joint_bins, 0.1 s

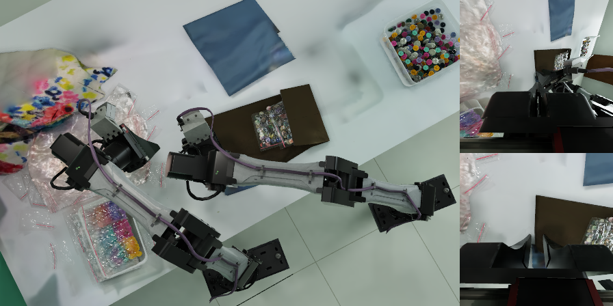R joints 62 146 133 -61 31 51, 309 211 40, 57 -3 -82, 8 -99 10, 27. L joints 34 115 101 -78 45 28, 347 328 150, 37 -61 -70, -3 -76 65, 0. Camera 126 217 1365, 12 -4 -99, -36 -93 0

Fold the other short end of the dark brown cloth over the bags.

128 128 127 129 128 128 82 128 128 128 128 128 128 0
